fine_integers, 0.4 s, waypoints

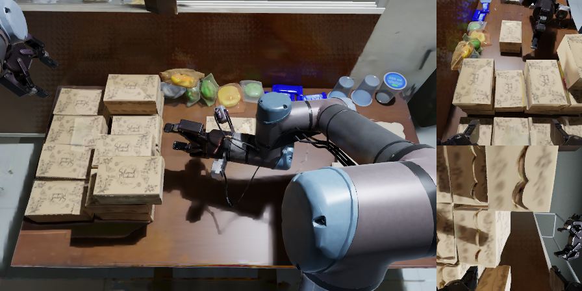R 500 136 175, 25 96 -13, 0 14 99, 87. L 579 414 300, 0 -50 -87, -100 -1 1, 87. Camera 43 11 947, 49 -1 -87, 0 -100 1
49995,13624,17519,2507,22162,19334,8737,57868,41398,29962,19354,-19186,5109,8720

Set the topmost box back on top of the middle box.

37503,11223,17930,2718,21016,20653,8760,57868,41409,29942,19356,-19185,5112,8760
